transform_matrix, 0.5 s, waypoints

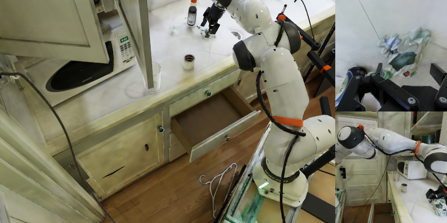R 591 -500 31, 27 28 -92, -68 73 2, 84. Camera 166 532 1011, 28 -44 -85, -84 -54 0
matrix: -0.682 -0.678 0.274 0.591 -0.618 0.734 0.281 -0.500 -0.392 0.022 -0.920 0.031; gripper: 0.084

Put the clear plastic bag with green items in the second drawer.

matrix: -0.674 -0.677 0.294 0.610 -0.618 0.736 0.278 -0.495 -0.404 0.006 -0.915 0.007
